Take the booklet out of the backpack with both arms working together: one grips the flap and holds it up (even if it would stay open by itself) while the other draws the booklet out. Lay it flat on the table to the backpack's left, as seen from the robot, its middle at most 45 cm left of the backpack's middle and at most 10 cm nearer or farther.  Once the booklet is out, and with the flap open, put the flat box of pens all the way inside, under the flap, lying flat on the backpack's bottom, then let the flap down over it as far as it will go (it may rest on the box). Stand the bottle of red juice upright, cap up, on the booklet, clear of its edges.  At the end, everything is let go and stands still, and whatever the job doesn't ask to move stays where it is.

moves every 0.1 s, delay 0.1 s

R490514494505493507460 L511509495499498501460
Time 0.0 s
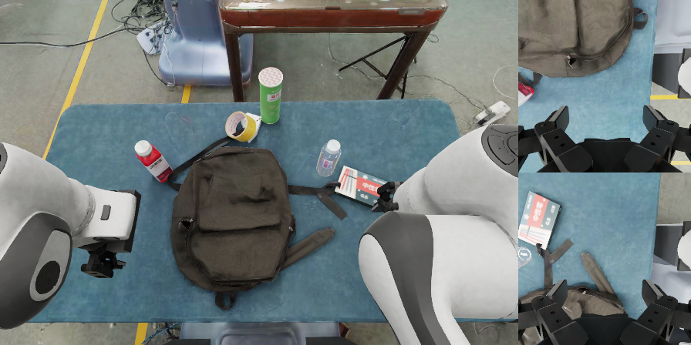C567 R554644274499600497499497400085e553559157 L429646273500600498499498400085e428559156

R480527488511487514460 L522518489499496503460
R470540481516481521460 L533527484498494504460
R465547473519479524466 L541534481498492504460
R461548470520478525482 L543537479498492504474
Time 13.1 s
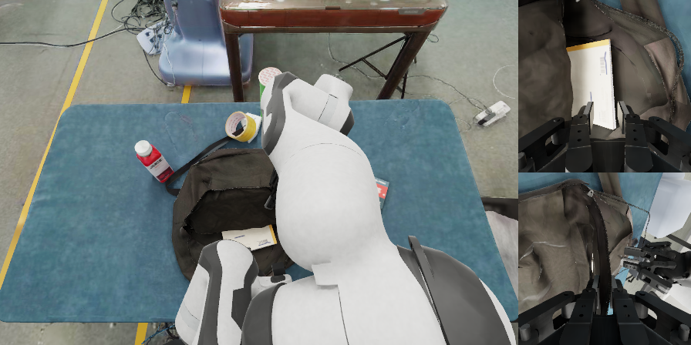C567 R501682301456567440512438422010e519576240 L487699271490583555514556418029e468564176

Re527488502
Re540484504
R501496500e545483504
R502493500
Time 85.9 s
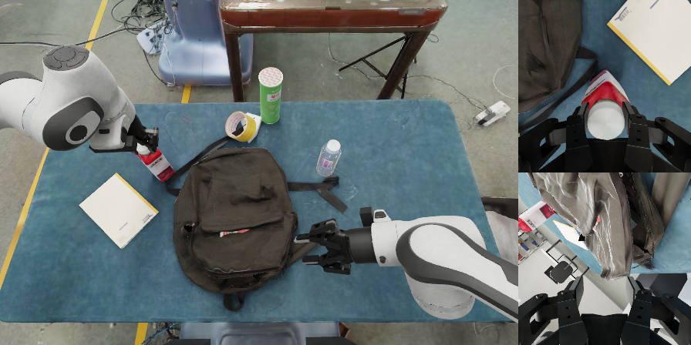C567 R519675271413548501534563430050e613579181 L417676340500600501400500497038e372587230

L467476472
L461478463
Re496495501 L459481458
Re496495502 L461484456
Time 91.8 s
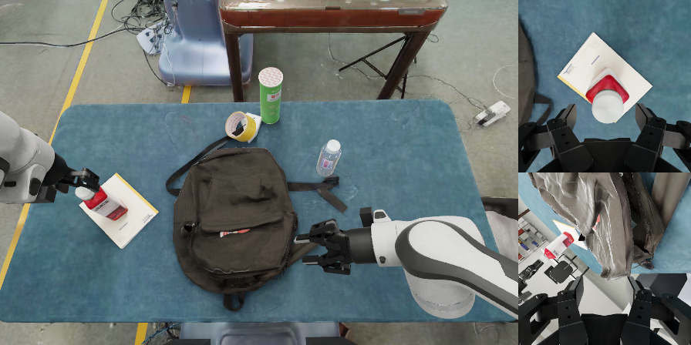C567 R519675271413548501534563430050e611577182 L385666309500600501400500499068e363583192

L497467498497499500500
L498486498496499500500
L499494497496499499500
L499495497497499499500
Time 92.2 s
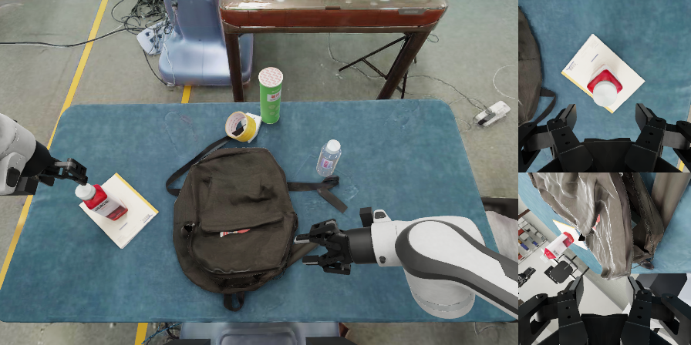C567 R519675271413548501534563430050e611577182 L384656309499600502400499499068e365581190

L499495498497499499500
L499495499
L499495500
L500497501
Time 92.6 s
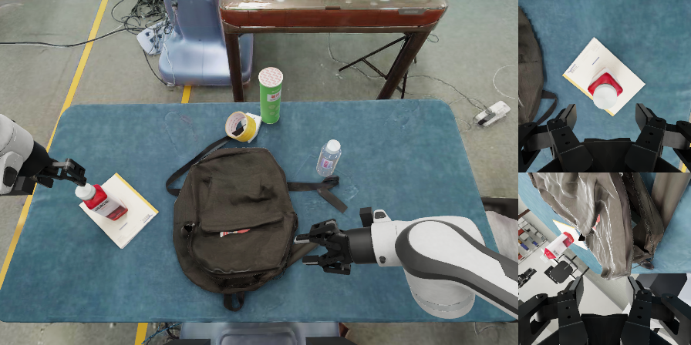C567 R519675271413548501534563430050e611577182 L384655308500600500400500498068e365581191

L501498501
L502499501
L502500501
hold
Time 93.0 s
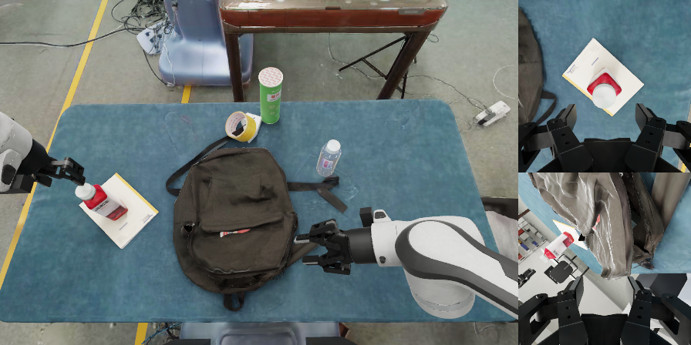C567 R519675271413548501534563430050e611577182 L384655308499600499400499498068e366580191

hold
hold
hold
hold
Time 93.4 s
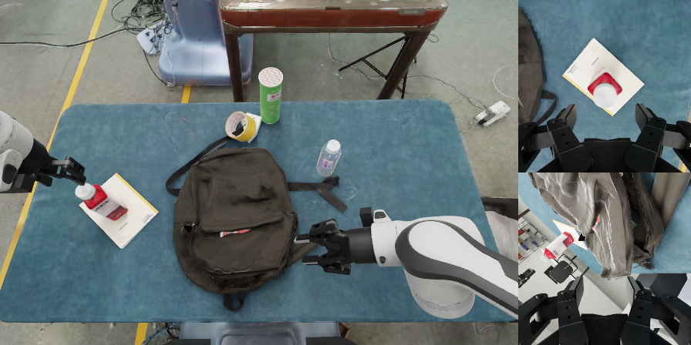C567 R519675271413548501534563430050e611577182 L384655309499600499400499499068e366580191

hold
hold
hold
hold
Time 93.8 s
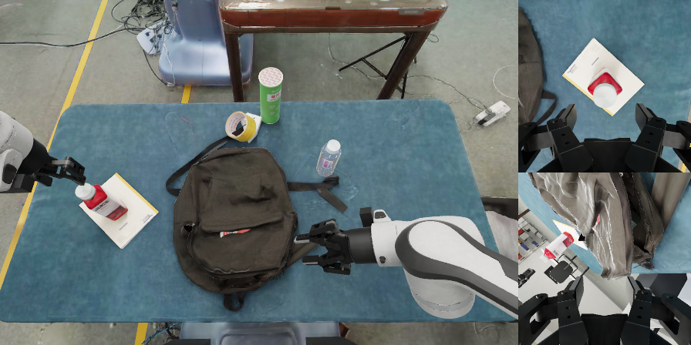C567 R519675271413548501534563430050e611577182 L384655309499600499400499499068e366580191

hold
hold
hold
hold
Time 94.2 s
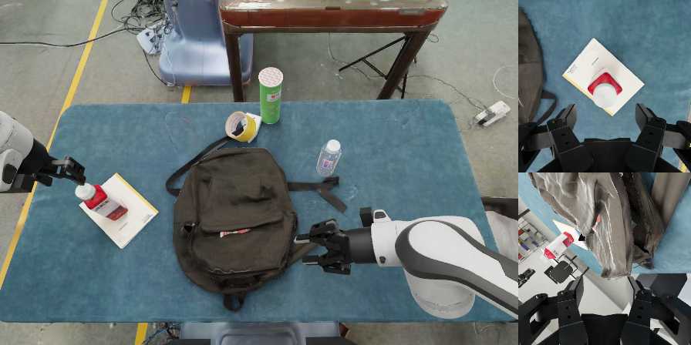C567 R519675271413548501534563430050e611577182 L384655309499600499400499499068e366580191

done
